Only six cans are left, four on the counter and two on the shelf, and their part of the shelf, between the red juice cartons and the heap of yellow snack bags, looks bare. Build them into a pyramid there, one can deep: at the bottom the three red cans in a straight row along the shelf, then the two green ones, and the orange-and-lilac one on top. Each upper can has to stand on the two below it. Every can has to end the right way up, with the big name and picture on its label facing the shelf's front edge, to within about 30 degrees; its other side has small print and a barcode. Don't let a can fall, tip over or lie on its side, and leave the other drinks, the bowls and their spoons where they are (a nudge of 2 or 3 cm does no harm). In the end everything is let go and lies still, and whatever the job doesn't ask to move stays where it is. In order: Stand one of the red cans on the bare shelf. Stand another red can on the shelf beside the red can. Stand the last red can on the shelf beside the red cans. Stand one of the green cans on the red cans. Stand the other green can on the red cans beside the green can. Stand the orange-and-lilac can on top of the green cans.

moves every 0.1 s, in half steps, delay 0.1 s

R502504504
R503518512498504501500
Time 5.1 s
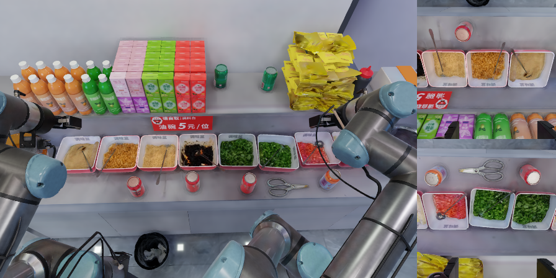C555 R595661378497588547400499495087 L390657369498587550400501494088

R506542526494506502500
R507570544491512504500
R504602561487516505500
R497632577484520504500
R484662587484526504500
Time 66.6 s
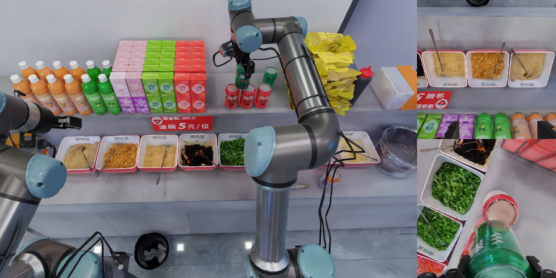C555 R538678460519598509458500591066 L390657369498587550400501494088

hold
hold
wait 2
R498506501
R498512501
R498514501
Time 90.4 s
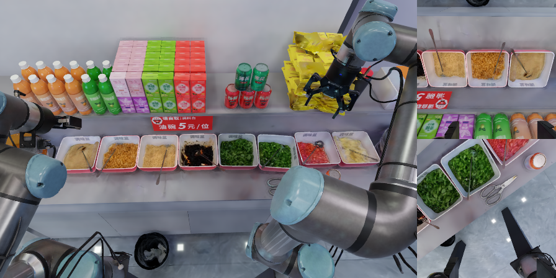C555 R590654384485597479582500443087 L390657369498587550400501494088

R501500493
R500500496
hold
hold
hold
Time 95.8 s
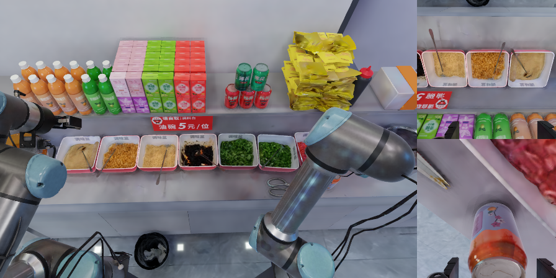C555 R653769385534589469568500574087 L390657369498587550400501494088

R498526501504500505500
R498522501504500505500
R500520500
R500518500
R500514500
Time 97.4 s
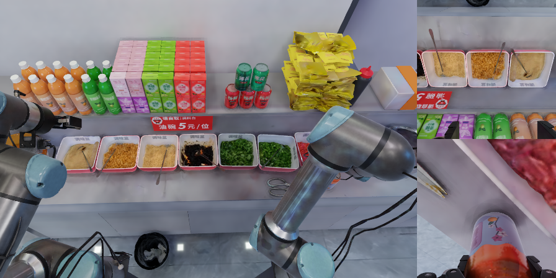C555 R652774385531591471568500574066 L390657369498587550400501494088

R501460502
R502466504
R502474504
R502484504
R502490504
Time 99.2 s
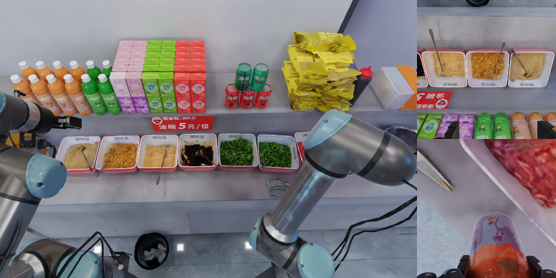C555 R651761388532591472565500576066 L390657369498587550400501494088

R458306530500476500490
R445278518500474500490
R429254501500470500490
R439300495500476500490
R424274477500474500490
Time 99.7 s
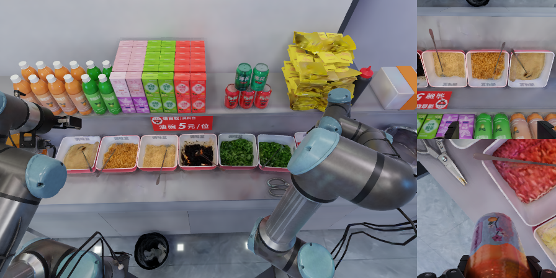C555 R644728392535591477554500584066 L390657369498587550400501494088

R408260456500472500490
R425308460500478500490
R413296441500476500490
R409302425500476500490
R406306413500476500490
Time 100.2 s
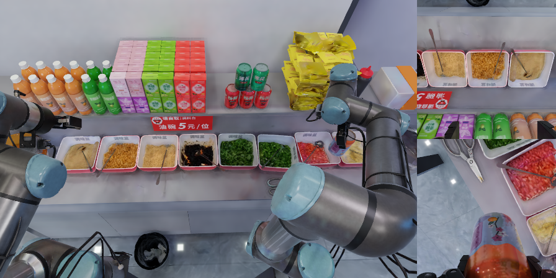C555 R632696387538591482543500590066 L390657369498587550400501494088

R411326411500478500490
R430366425500482500490
R455412447500488500490
R474450468500492500490
R487474484
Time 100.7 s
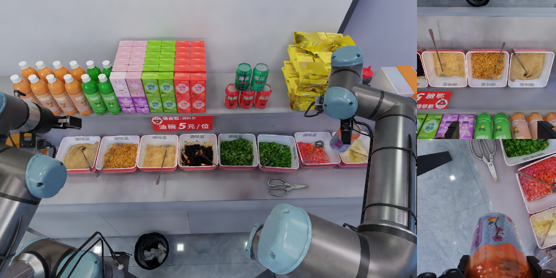C555 R620673376540591486533500594066 L390657369498587550400501494088

R494488492
R497494497
hold
hold
hold
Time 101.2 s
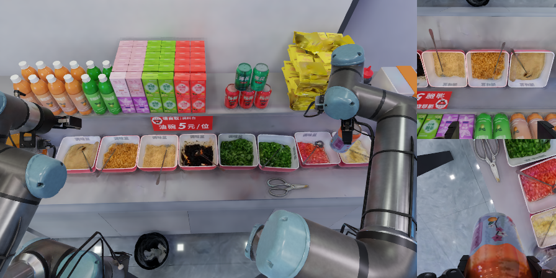C555 R619670375540591487532500595066 L390657369498587550400501494088

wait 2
R499498507
R494486528500494500490
R486470560500486500490
R475452601498476501490
R458434640498466501490
R439422678498456501490
R415416708500448500490
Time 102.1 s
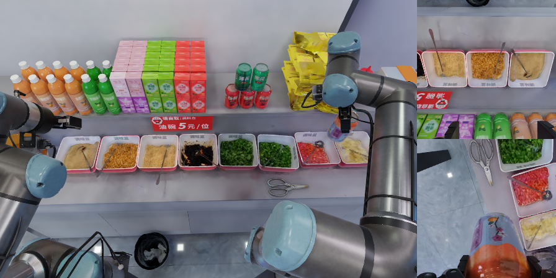C555 R616665385541591490523500597066 L390657369498587550400501494088

R387414730500442500490
R404436682500454500490
R383442689500450500490
R359450692500448500490
R327454705500442500490
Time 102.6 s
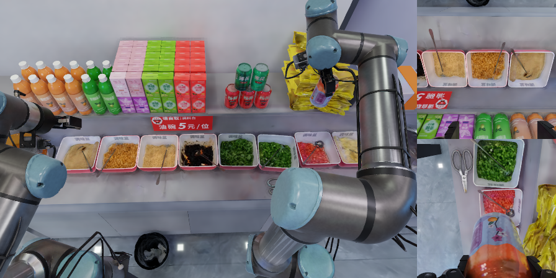C555 R602653416542591501497500600066 L390657369498587550400501494088

R355468663500452500490
R336476658500450500490
R323486648500450500490
R305492645500448500490
R298498635500450500490
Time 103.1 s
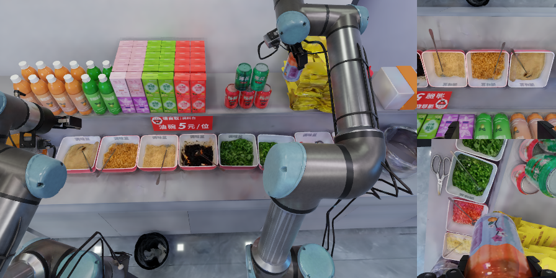C555 R578647442540591513470500595066 L390657369498587550400501494088

R309506613500454500490
R336510589500462500490
R374510563499472498490
R418510538499482498490
R453506522499490498490
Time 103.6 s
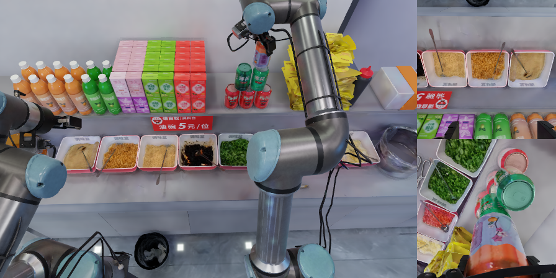C555 R552647458536591522450500586066 L390657369498587550400501494088

R477506512
R490504506
R495504504
R499504503
hold
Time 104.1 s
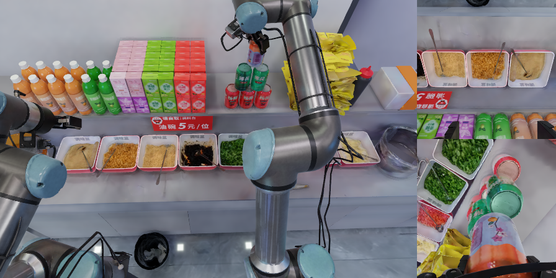C555 R547648460536590523447500585066 L390657369498587550400501494088

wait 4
R500508500
R502514499
R502518499
R501518497
R501514497
R501510497
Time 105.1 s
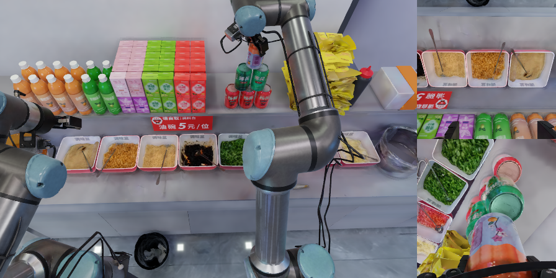C555 R547651460536590522447501585066 L390657369498587550400501494088

R501504497
hold
hold
R501496497
R502496499501500502522
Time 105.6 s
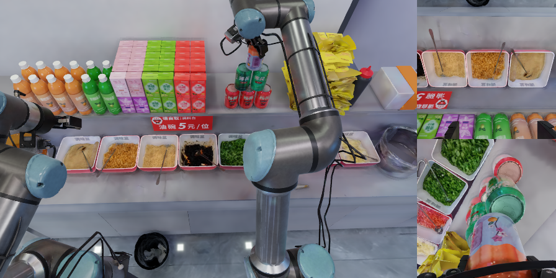C555 R547652460536590522447501585066 L390657369498587550400501494088

R502496499501500502522
R500498500501500502522
R500498500500500500522
R500490500500500500519
R498482501
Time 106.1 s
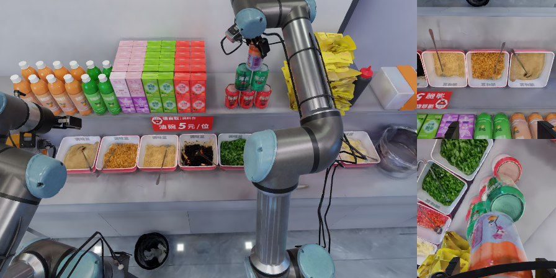C555 R548652460536591523447500585086 L390657369498587550400501494088

R498474501
R499470503
R498468501
R498466501
R498466501
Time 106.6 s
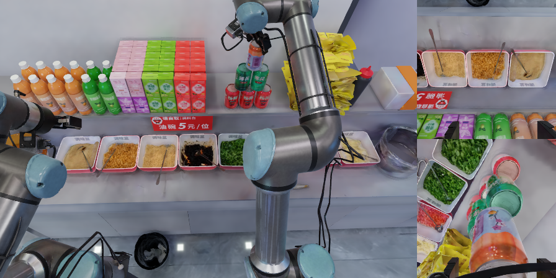C555 R548647460536591523447499585087 L390657369498587550400501494088

R500466500
R498466496
R499468492
R499470487
R499472481
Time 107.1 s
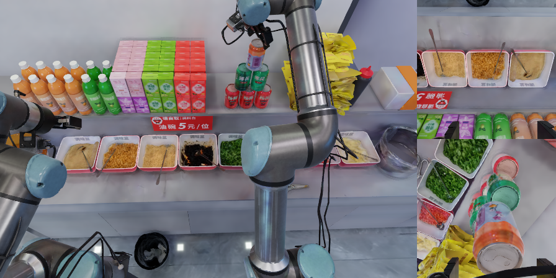C555 R548641459536591523447499585087 L390657369498587550400501494088

R498482486
R498490490
R500496494
R498498496
hold
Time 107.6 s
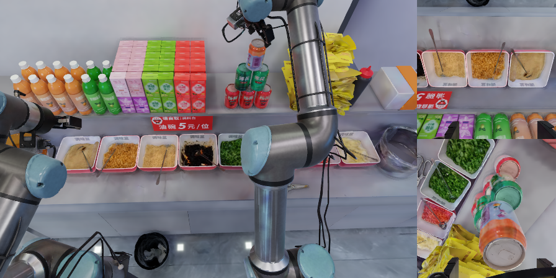C555 R548638457536591523447500585087 L390657369498587550400501494088

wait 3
R501498493
R506490474
R515480442
R526472405
R535470369
R540476341
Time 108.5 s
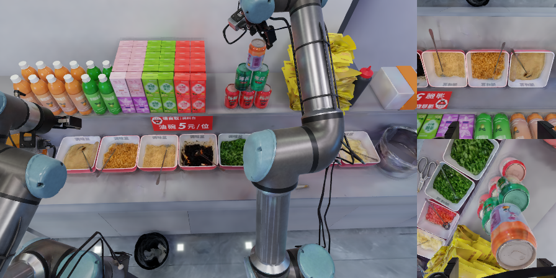C555 R549636451536591523447500585087 L390657369498587550400501494088

R544488322
R543504320
R537514338
R529518371
R519516414
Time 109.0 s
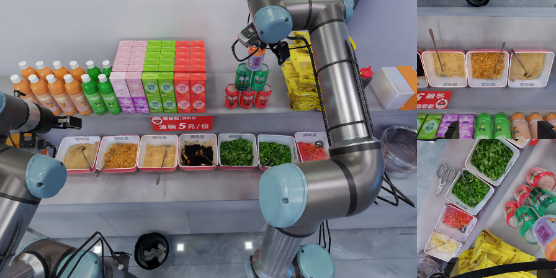C555 R555634426536590523447500585087 L390657369498587550400501494088

R512512450
R507508475
R504504490
R503502497
hold
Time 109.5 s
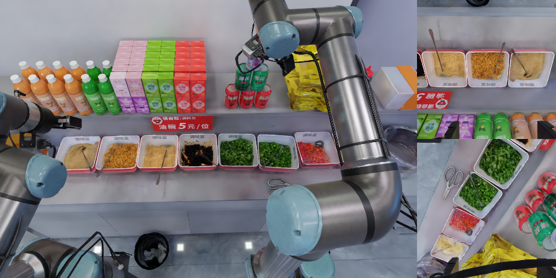C555 R557635417536591523447500585087 L390657369498587550400501494088

hold
R500500504
R498500505
R498500505
R499500503
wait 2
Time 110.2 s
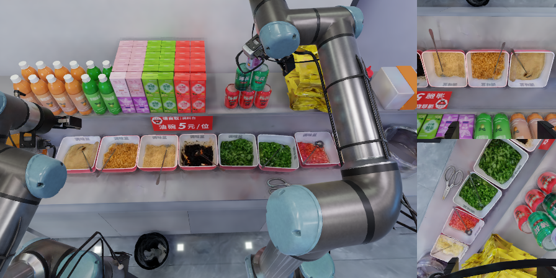C555 R557635417536591523447500585087 L390657369498587550400501494088

hold
hold
hold
hold
hold
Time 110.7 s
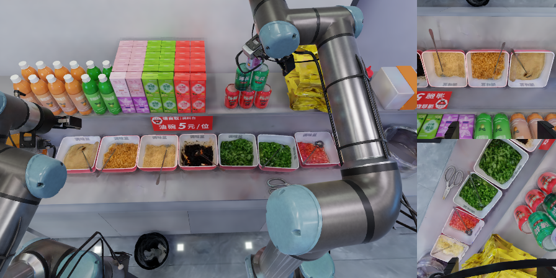C555 R557635417536591523447500585087 L390657369498587550400501494088

hold
hold
hold
hold
hold
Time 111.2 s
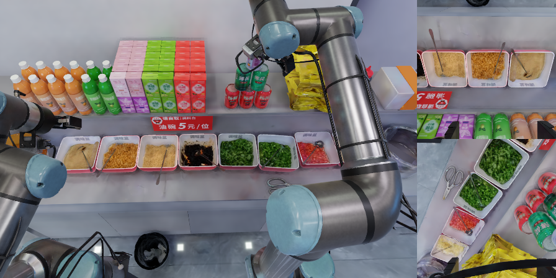C555 R557635417536591523447500585087 L390657369498587550400501494088

hold
hold
hold
hold
hold
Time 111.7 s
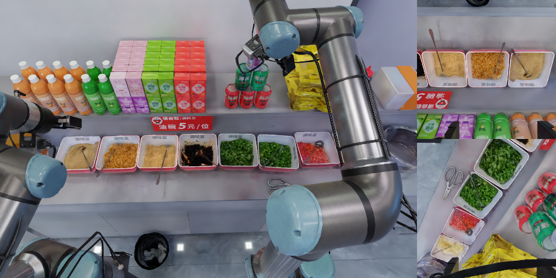C555 R557635417536591523447500585087 L390657369498587550400501494088

done
